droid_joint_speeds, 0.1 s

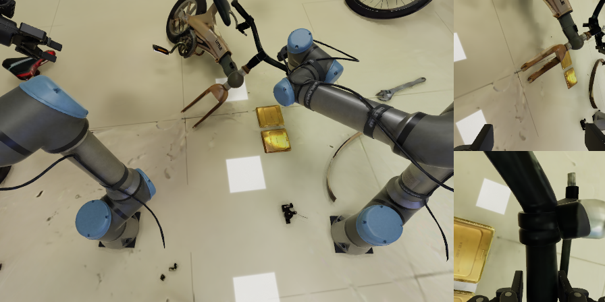R joints -50 -102 -100 -66 70 13, 578 -264 191, 28 -24 -93, 39 -85 34, 36. L joints -42 -100 -66 -137 59 67, 479 577 438, 10 -70 -71, -19 -71 68, 88. Camera -142 8 1001, 44 2 -90, 2 -100 -2

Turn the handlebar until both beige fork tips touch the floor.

[0.05, -0.04, 0.23, -0.51, 0.06, 0.25, 1.00, 0.00, 0.00, 0.00, 0.00, 0.00, 0.00, 0.00]
